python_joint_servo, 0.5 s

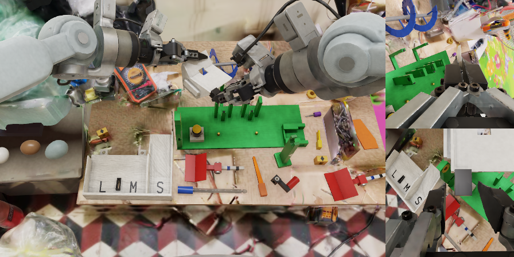R joints 38 47 -93 106 109 -22 8, 471 -6 253, 25 55 -79, 69 -68 -25, 33. L joints -6 -45 62 -78 -116 28 15, 575 27 243, 28 -82 -50, -33 -57 75, 2. Camera 103 46 844, 44 1 -90, 1 -100 -1
right.servo_j([0.657, 0.816, -1.618, 1.851, 1.911, -0.385, 0.144])
right.gripper.move(0.033)
left.servo_j([-0.112, -0.778, 1.077, -1.363, -2.027, 0.486, 0.262])
left.gripper.move(0.002)

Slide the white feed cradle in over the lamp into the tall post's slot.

right.servo_j([0.636, 0.842, -1.620, 1.823, 1.903, -0.371, 0.133])
right.gripper.move(0.000)
left.gripper.move(0.000)
